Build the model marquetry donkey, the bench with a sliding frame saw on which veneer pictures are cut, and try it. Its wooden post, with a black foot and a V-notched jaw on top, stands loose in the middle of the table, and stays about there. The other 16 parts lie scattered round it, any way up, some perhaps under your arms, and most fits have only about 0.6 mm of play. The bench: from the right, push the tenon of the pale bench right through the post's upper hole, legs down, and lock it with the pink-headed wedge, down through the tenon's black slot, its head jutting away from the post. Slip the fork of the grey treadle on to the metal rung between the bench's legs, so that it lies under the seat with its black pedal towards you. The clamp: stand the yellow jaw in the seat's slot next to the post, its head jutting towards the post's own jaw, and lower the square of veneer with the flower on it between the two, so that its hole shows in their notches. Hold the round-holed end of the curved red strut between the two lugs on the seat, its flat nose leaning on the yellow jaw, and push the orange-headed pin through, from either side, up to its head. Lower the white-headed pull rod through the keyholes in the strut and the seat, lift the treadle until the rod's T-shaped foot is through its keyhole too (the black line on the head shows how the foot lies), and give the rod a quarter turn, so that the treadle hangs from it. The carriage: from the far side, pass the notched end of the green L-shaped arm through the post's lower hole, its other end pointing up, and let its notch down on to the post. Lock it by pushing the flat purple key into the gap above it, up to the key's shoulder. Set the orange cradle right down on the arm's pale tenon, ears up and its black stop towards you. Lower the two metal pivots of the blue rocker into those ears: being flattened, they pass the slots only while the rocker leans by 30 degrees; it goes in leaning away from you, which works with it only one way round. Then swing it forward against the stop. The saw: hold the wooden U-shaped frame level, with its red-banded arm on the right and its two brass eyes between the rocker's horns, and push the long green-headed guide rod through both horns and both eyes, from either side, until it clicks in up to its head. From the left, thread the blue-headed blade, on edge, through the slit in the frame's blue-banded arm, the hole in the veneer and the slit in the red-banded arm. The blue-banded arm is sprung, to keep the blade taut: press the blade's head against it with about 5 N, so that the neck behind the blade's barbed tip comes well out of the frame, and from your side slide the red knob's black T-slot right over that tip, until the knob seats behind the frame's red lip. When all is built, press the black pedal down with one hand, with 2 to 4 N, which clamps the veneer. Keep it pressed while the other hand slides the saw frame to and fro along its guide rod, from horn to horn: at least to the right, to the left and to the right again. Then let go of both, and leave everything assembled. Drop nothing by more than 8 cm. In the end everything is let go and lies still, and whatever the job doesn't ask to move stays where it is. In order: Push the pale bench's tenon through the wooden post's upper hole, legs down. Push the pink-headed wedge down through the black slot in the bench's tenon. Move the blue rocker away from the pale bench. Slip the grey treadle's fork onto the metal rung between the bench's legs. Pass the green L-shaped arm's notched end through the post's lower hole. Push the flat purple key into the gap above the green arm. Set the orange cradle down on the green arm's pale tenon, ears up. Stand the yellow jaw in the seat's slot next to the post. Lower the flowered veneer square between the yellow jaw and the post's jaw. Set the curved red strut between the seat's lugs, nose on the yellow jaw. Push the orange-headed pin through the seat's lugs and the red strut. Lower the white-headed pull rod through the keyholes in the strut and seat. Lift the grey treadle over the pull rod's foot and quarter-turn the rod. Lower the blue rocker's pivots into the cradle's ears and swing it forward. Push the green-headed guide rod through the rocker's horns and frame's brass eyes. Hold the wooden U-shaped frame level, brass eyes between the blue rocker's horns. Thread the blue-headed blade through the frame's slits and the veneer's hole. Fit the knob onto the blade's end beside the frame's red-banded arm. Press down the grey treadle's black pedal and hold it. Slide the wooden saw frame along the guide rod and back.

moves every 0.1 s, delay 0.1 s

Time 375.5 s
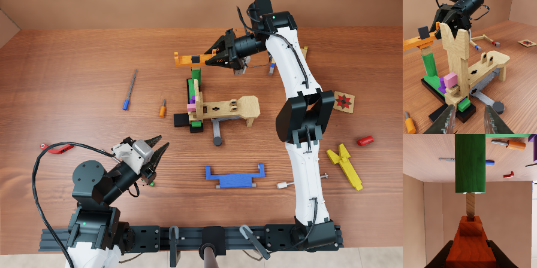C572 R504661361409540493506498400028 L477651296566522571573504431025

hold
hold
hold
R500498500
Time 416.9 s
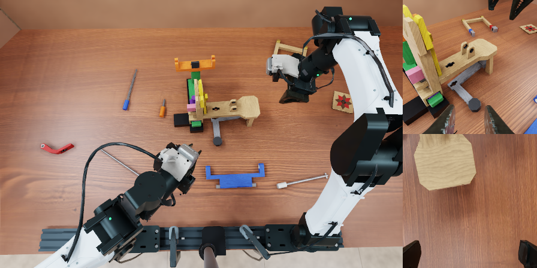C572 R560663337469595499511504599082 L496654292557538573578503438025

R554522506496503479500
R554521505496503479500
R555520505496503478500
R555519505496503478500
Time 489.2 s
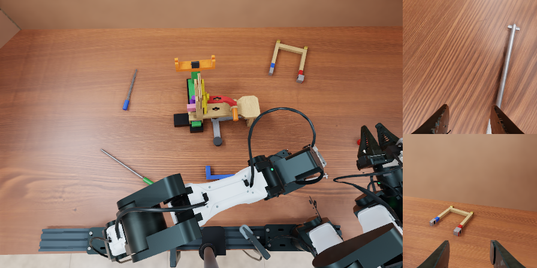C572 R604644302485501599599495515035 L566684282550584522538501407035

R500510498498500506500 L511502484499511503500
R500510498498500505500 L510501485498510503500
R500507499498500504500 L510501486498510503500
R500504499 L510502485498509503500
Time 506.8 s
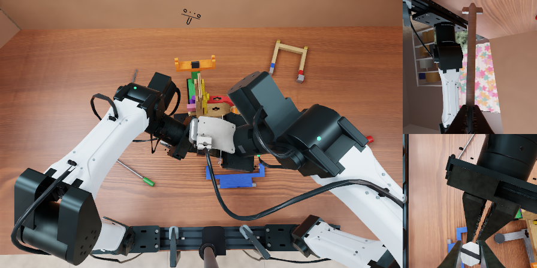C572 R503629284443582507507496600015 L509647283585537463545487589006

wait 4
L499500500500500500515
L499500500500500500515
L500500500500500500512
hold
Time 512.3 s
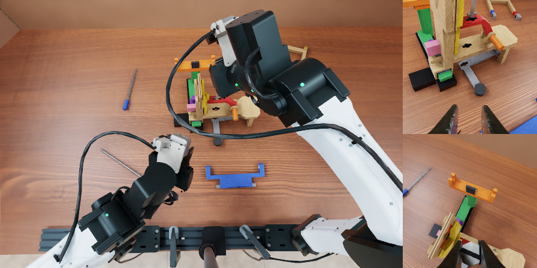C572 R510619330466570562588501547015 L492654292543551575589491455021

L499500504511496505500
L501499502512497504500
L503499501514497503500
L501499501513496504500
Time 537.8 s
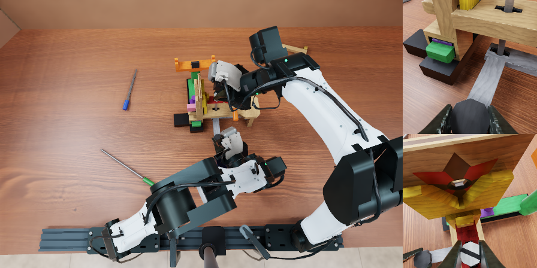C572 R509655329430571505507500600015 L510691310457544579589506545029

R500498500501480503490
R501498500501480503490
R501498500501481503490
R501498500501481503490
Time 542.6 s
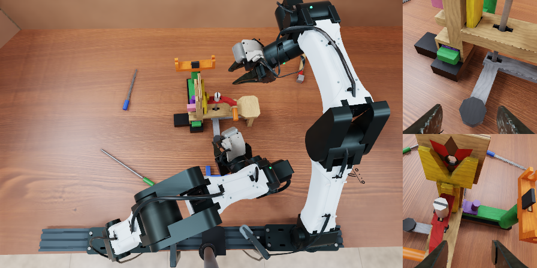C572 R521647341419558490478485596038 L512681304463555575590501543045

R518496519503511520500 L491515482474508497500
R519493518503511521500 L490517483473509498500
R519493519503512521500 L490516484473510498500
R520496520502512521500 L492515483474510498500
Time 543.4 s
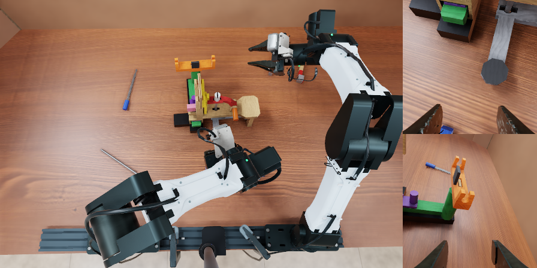C572 R535652361405524520509459591038 L508684296479584549596508527045

R515505496489506516500 L496509486482507496500
R516503492492504517500 L495510484481508497500
R513503488488503515500 L494510485483507498500
R507502486481501511500 L494510483481507497500
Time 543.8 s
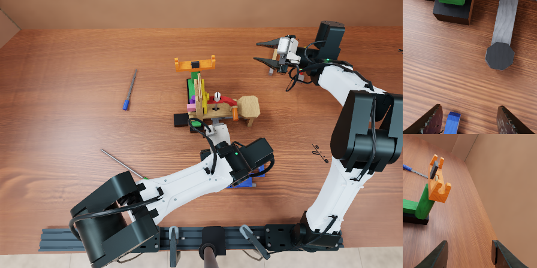C572 R542654363404509527520455587038 L507684293486591538598506520045

R500501489482500507500 L493510481478508496500
R498500492489500504500 L494509484482506497500
R498499494494500502500 L495508483483507497500
R498500494495501501500 L496509482483507497500
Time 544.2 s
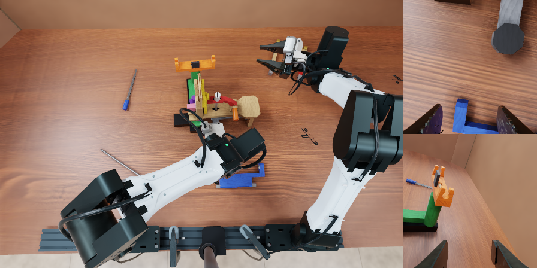C572 R542654362404506526522467592038 L506685290491597524599506514045

R498501495497501500500 L495508483483506496500
R499499496 L495507483482506496500
R499495499 L495505482482506495500
R499496500 L497504483482507494500
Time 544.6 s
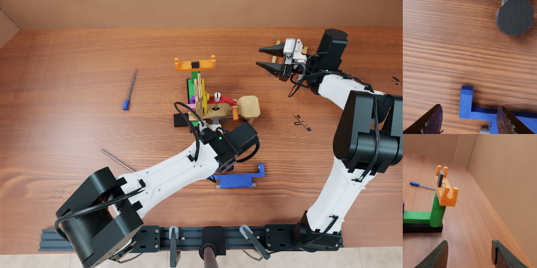C572 R542654360403506525522470593038 L504685287495599510600504508045

L500503486487505495500
R500502501 L501503489491504496500
R500503501 L501503492494502498500
R500502501 L500503493495501499500
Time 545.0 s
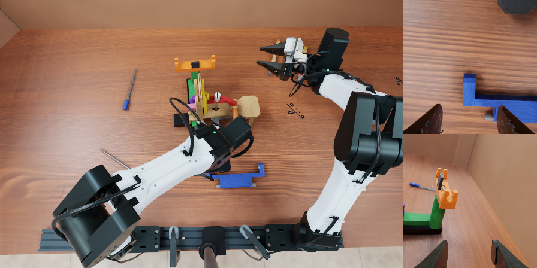C572 R542654360404507526523470593038 L504685284500600502600500503045

L499504494496500499500
L499504495496499500500
L498503496497499500500
L498503497
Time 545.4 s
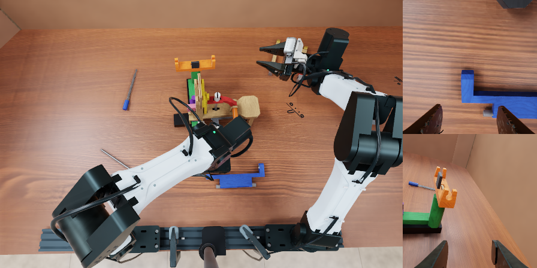C572 R542654360404507526523470593038 L504685284500600500600500503045

L499503498
L499503498
L499502499
L499502499
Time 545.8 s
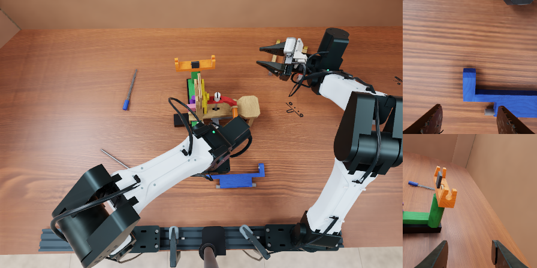C572 R542654360404507526523470592038 L504686283500600499600500503045

hold
hold
L500508500499500500494
L500514499499500500494
L501520499
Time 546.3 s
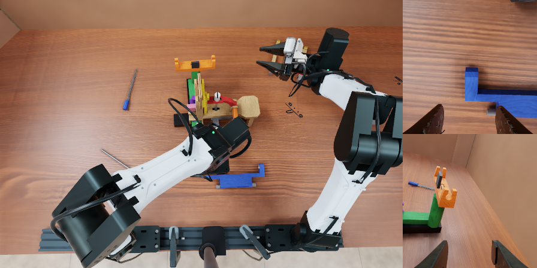C572 R542654360404507526523470592038 L503687283500600498600500503042

L502523499
L501524499
L500522499
L501518499
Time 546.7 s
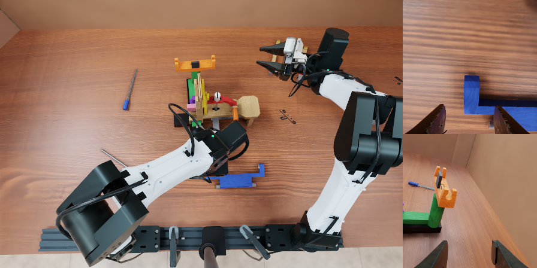C572 R542654360404507526523470592038 L503693282500600498600500503040

L501516500
L501515500
L501512500
L501512499
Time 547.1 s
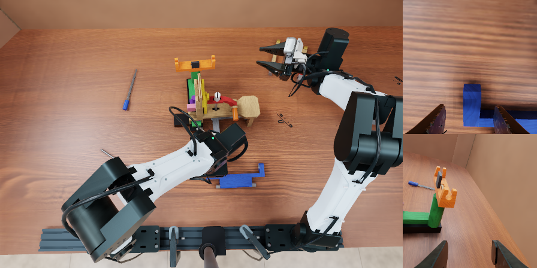C572 R542654360404507526523470592038 L503696282500600498600500503040

L502513500
L501514500
L501511499
L501508499
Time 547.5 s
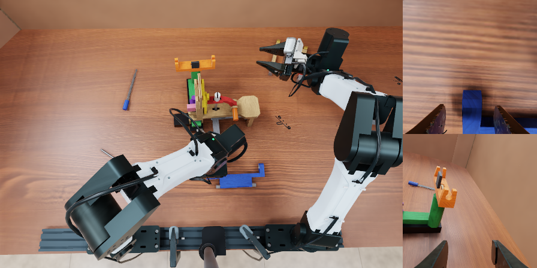C572 R542654360404507526523470592038 L503698282500600498600500503040

L502507500
L502507500
L502506500
L501505499
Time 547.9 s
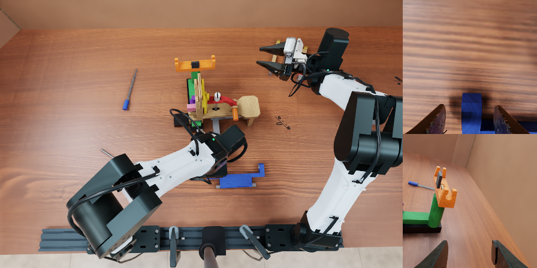C572 R542654360404507526523470592038 L503699282500600498600500503040

L501502500
hold
hold
L500500500500500500466
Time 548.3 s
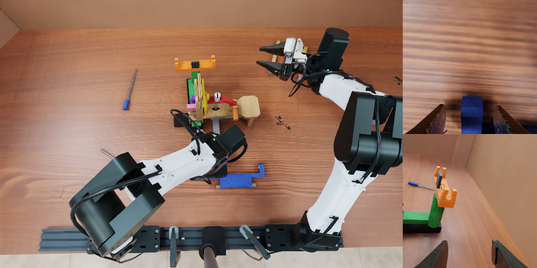C572 R542654360404507526523470592038 L503700282500600497600500503040

L500500501500500500466
L500500501500500500486
L500500500501500500493
L500500500501500500493
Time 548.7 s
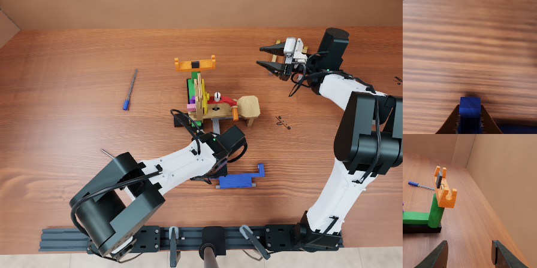C572 R542654360404507526523470592038 L503700282500600497600500503014

L500500501500500500493
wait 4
L500489500
L500477500
L501457497502500499490
L502440495504500498490
L504428493508500495490
L505425490510500494490
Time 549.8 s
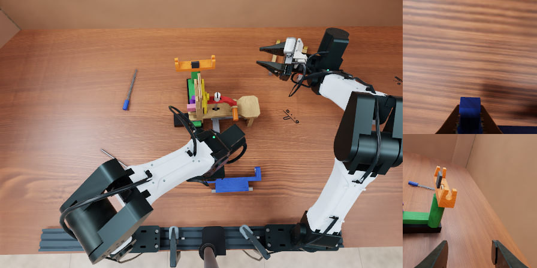C572 R542654360404507526523470592038 L500688277495600493600505503014

L497429484510500495490
L491433481510499496490
L485434486512499494490
L483434491513499493490
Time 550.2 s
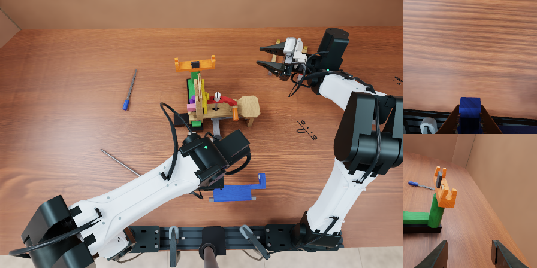C572 R542654360404507526523470592038 L496668269496600498600504502014

L483434510518499490490
L485435525521500488490
L485441541523501489490
L483446551524502492490
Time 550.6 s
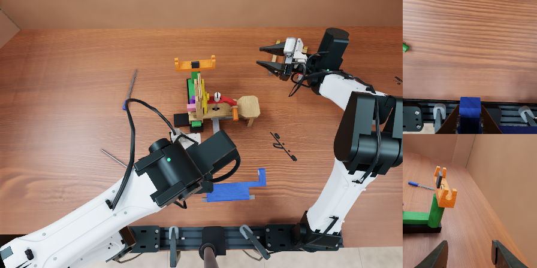C572 R542654360404507526523470592038 L492651274507599513600492505014

L483455550523503496490
L486460546522504498490
L486463541520504499490
L484463540520503500490
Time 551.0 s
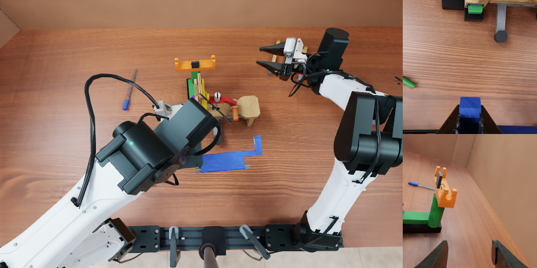C572 R542654360404507526523470592038 L488642289511595530599487504014

L482463540520502501490
L481464539519502502490
L479464539519502503490
L478465539518501504490
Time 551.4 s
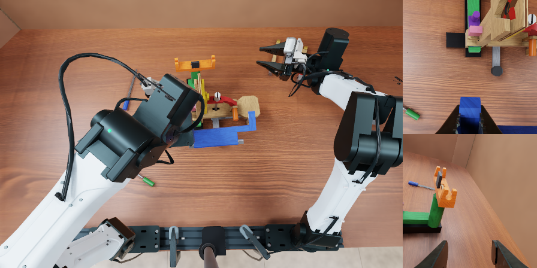C572 R542654360404507526523470592038 L484635302512589545599485503014

L479467537517501505490
L478468537516500507490
L477470538516500508490
L477471538516499508490
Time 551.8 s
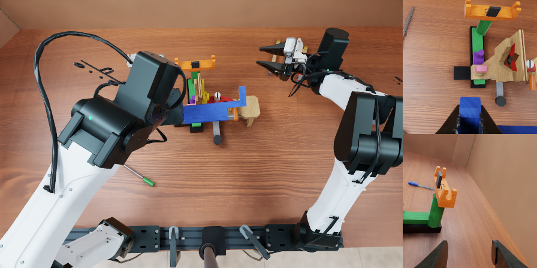C572 R542654360404507526523470592038 L478629315509581557599488502014

L476472538515499508490
L476473538514498509490
L476474538514498509490
L479479539513498509490
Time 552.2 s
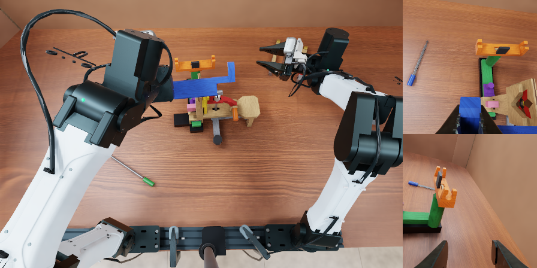C572 R542654360404507526523470592038 L472625328503574567600492504014

L481483541512498508490
L483486540511498508490
L489494538509498507490
L494499537509498506490
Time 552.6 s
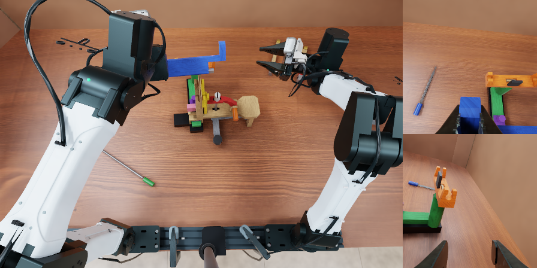C572 R542654360404507526523470592038 L468626342498567574600497506014

L497503535507499505490
L499510532505499505490
L500516530504499504490
L502518529504499504490
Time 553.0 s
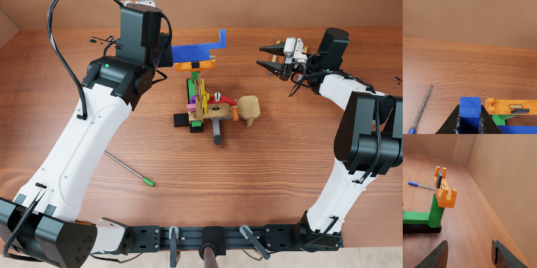C572 R542654360404507526523470592038 L471631355497562578600498505014

L501524526503498504490
L500527522501498504490
L499526517501498504490
L498517512501499504490
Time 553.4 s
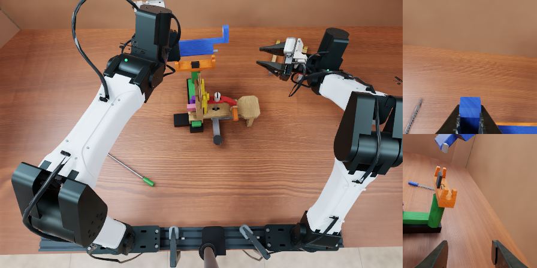C572 R542654360404507526523470592038 L473640363496560580600498506014

L497512508501499504490
L497510507501499503490
L497510506501499503490
L496511504501499503490
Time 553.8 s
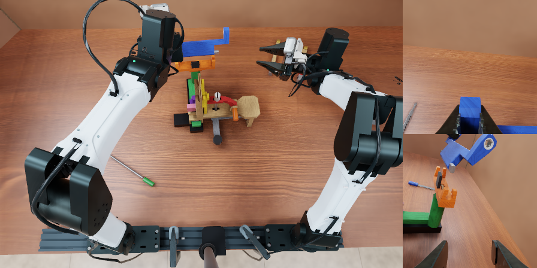C572 R542654360404507526523470592038 L474644366496559580600498506014

L496508503501499503490
L495507502500499503490
L495506501500499503490
L495507501500499503490
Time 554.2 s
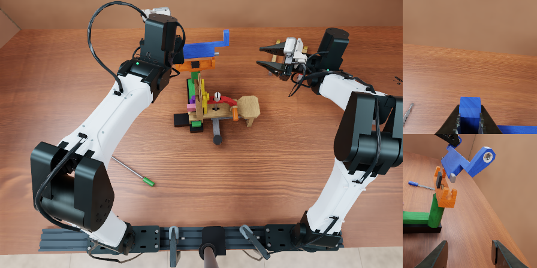C572 R542654360404507526523470592038 L474648367496559581600498506014

L495507500501499503490
L495504500501499503490
L495502500500499503490
L495499501500499503490
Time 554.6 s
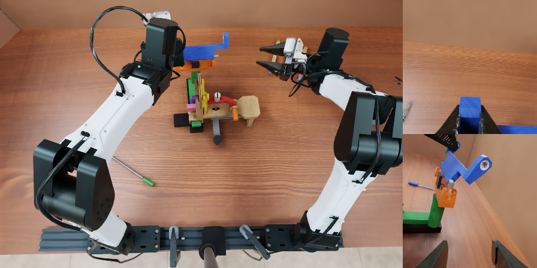C572 R542654360404507526523470592038 L474650367496559581600498506014

L495498501501499503490
L495497501501499503490
L495497501501499503490
L496497501501499503490
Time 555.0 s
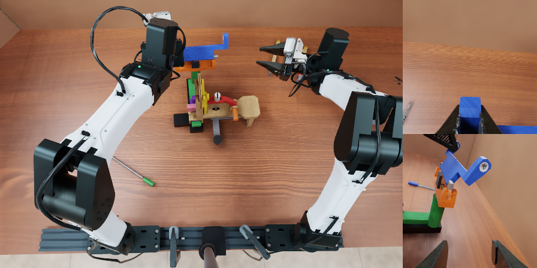C572 R542654360404507526523470592038 L473650367495559581600499506014

L497497500
L498498500
L499498500
hold
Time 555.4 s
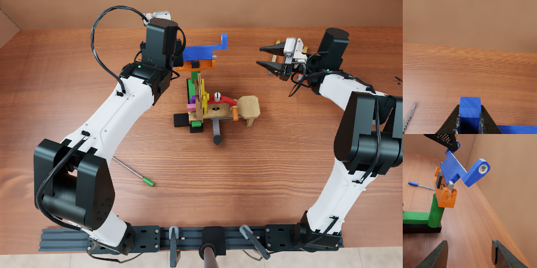C572 R542654360404507526523470592038 L473650367494559581600501507014

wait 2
L500499500
L499499500499499500490
L499500500
L499499501498499500490
L499500501
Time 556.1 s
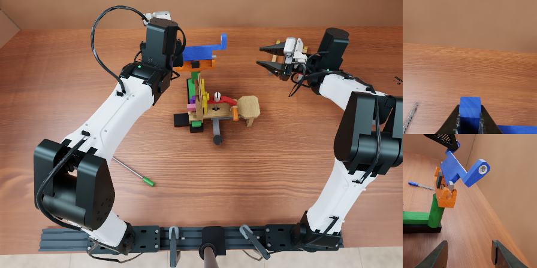C572 R542654360404507526523470592038 L472650366493559580600502507014

L498499503
L499500503
L499500503
L501500502
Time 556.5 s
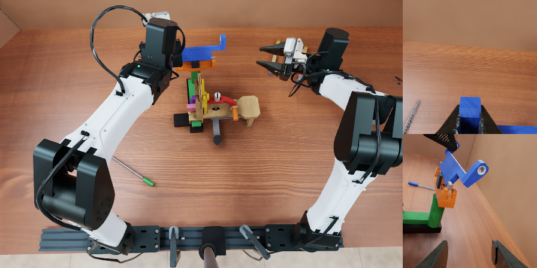C572 R542654360404507526523470592038 L472650366493560580600502508014

L502501502
L503501502
L503501502
L503502502
L503502502
L502502502
L501503502
L501503502
L500504502
L500504502
L500504502
L501504502
L502504501
L501504501
L501503501
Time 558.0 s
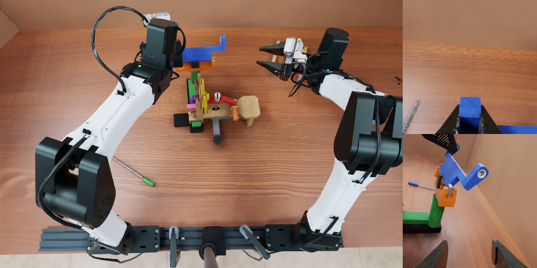C572 R542654360404507526523470592038 L472652367492560579600502508014

hold
L501502500
L501502500
L501503499
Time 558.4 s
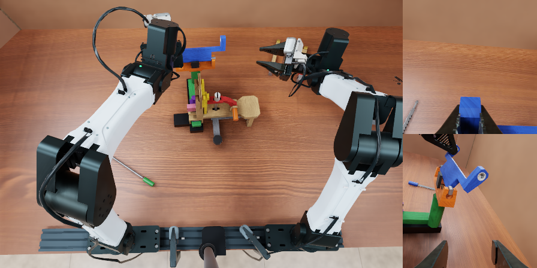C572 R542654360404507526523470592038 L472652367493560580600502508014

L501503499
L501503499
L501503499
L501503499
L501503499
L501503499
L500503499
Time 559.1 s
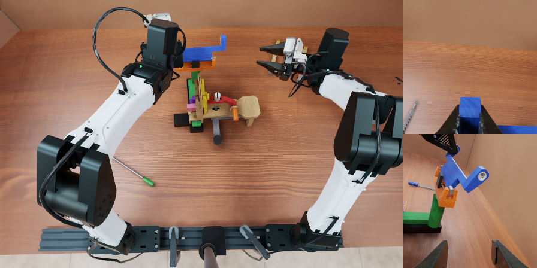C572 R542654360404507526523470592038 L472652367493560580600502508014

L500502499
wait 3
L499502499
L500503499
L500504499
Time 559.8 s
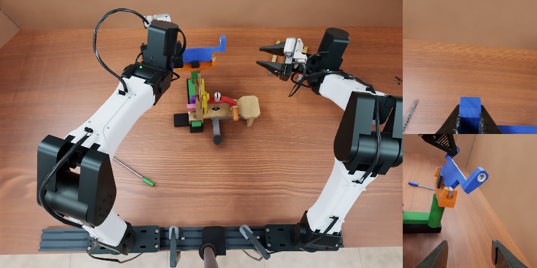C572 R542654360404507526523470592038 L472653367493560580600502508014

L500503500
L500504500
L501504500
L501504500
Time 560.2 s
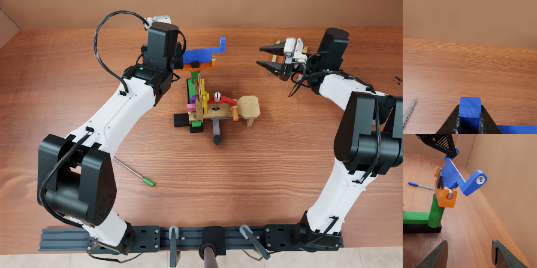C572 R542654360404507526523470592038 L472654367493560580600502508014

L500504500
L499502500
hold
hold
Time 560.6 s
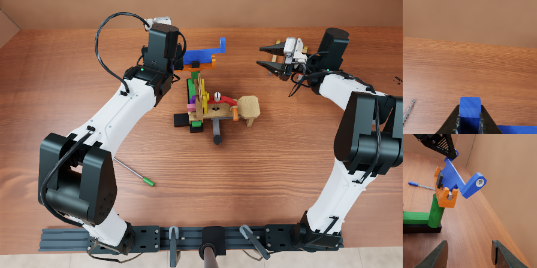C572 R542654360404507526523470592038 L472655367493560580600501508014

hold
L500500498503500500490
L501500497506500501490
L500499495508500501490
L500498495509500502490
L500498495509500503490
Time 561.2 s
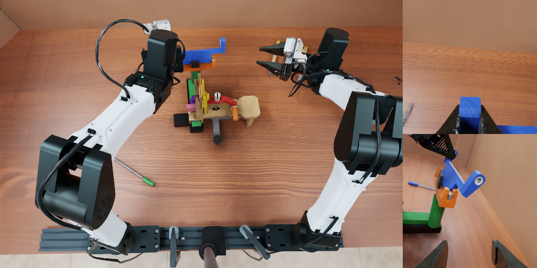C572 R542654360404507526523470592038 L472655366493552585600500508014

L500498495508500503490
L500498495508500503490
L500498495509500503490
L500498495509500503490
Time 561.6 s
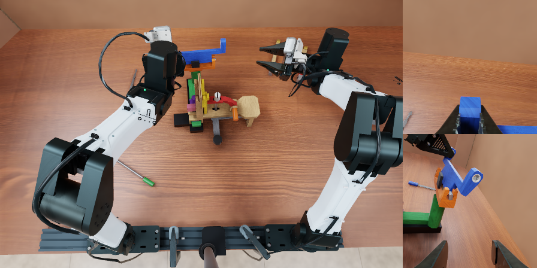C572 R542654360404507526523470592038 L472654366493542590600499508014

L500498495508500503490
L500498494508499503490
L500498494508499504490
L500498495509499504490
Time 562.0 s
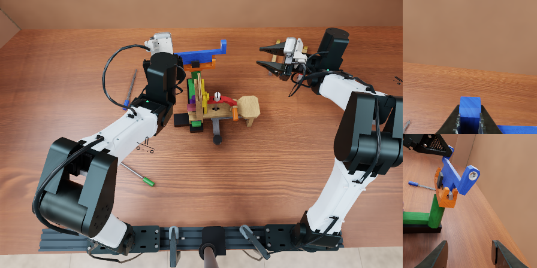C572 R542654360404507526523470592038 L472653364492531595600499509014

L500498495509500504490
L500500495508500504490
L501500495508500504490
L501500495508500505490
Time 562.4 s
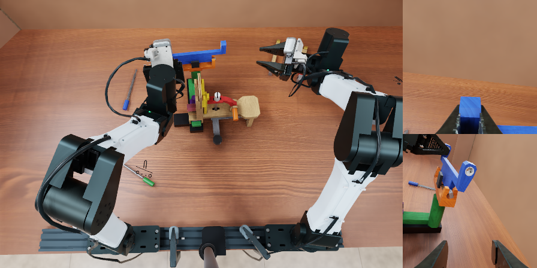C572 R542654360404507526523470592038 L472652363492519598600497509014

L501499496508500505490
L501499496509499505490
L501500495511499505490
L501500494512499505490
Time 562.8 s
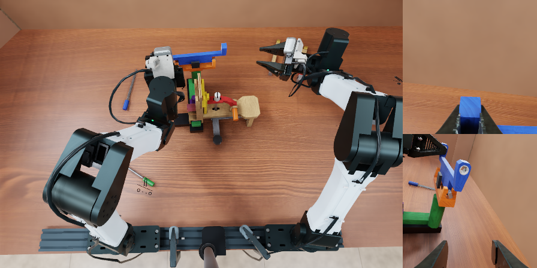C572 R542654360404507526523470592038 L472652361492506599600497508014

L501499495512499505490
L501499497507499505490
L501499499502499505490
L500498500500499504490
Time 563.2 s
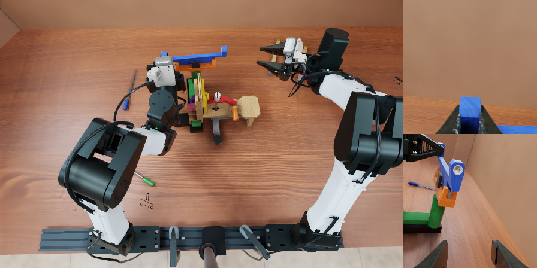C572 R542654360404507526523470592038 L472652360491496600600498509014

L501498500500500503490
L501498500500500503490
L501498500500500503490
L501498500
hold
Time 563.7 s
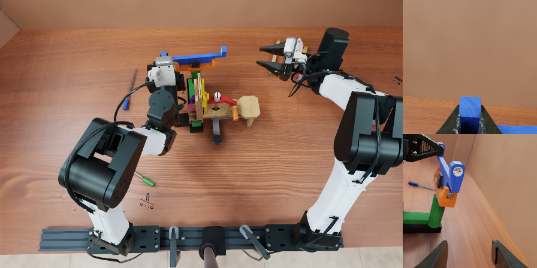C572 R542654360404507526523470592038 L472652360491496600600499509014

hold
hold
hold
R498495489498501499495 L501499500500500501523
